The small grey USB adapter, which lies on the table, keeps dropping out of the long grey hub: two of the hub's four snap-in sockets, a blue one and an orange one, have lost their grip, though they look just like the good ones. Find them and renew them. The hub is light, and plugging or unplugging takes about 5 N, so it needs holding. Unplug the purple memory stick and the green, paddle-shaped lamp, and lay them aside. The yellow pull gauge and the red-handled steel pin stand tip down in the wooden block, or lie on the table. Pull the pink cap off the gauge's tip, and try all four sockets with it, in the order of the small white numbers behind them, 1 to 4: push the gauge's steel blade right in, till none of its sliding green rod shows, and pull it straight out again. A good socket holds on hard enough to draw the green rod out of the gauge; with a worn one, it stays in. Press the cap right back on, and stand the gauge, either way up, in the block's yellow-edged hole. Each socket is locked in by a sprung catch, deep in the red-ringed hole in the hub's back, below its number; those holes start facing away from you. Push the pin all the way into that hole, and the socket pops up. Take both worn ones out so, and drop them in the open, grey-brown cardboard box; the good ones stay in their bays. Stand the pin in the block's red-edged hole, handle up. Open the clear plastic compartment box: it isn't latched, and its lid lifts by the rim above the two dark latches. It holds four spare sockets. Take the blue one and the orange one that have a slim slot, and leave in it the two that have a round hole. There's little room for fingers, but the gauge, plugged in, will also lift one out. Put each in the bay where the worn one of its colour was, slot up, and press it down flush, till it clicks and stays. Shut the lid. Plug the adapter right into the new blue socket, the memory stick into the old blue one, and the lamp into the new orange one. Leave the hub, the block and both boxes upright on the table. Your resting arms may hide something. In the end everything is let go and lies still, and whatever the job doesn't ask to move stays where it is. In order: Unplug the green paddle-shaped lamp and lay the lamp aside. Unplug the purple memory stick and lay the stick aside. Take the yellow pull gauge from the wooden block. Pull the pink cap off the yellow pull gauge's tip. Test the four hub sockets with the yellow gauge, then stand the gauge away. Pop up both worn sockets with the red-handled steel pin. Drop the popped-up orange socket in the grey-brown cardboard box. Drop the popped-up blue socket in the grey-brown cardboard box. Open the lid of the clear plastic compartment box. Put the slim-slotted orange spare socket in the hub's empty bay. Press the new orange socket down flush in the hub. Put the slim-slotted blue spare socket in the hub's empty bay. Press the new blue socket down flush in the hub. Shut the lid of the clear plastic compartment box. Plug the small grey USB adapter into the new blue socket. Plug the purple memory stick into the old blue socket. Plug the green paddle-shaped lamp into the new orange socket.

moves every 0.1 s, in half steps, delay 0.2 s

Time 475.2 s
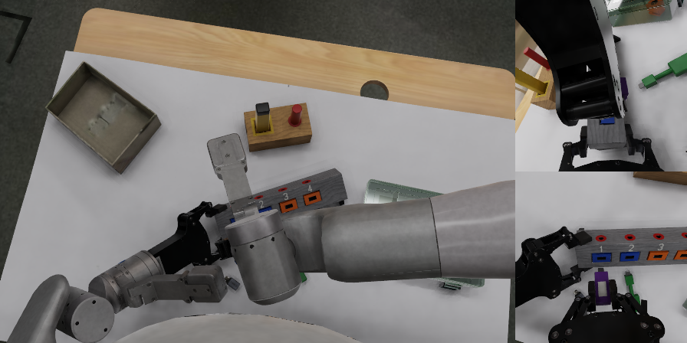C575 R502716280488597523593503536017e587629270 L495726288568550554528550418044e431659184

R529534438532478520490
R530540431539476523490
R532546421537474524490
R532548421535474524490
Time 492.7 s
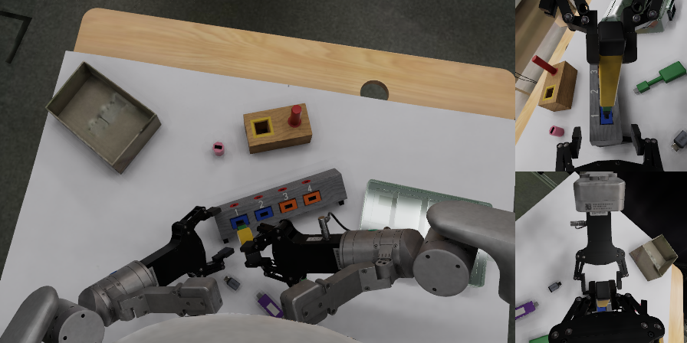C575 R503699272415552505473448581016e622620241 L494720284568550553528550418062e425654181

L505522517
L505520515
L505518513
L503512508500500500489
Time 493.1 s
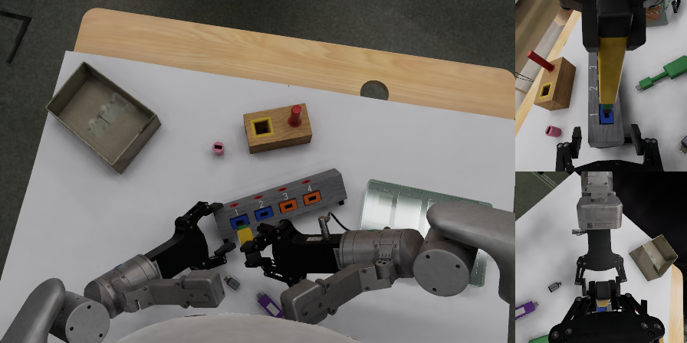C575 R503699272415552505473448581016e622620241 L494724287568550553528550418062e426657184

L503506506500500500489
L502502502500500500492
hold
L502502498500500500460
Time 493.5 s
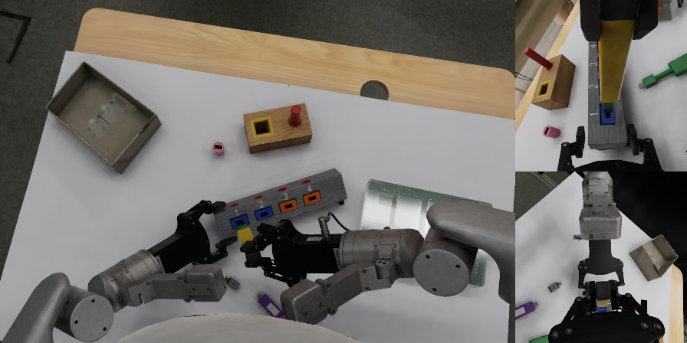C575 R503699272415552505473448581016e622620241 L494726288568550553528550418052e426658186

L502502498500500500460
L502500498500500500460
L500500498500500500460
L500502498500500500460
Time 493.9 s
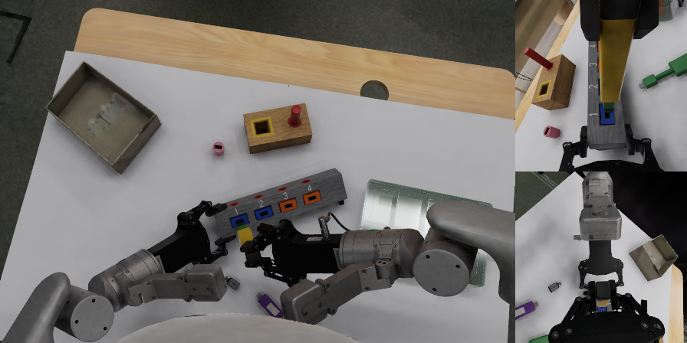C575 R503699272415552505473448581016e622620241 L494726288568550553528550418044e426658186

L502502498
L502500498
L500500498
L500502498
R498504502 L502502498
R498506502 L502500498
R496506503498500500490 L500500498
R496506503 L500502498
R496506503 L502502498
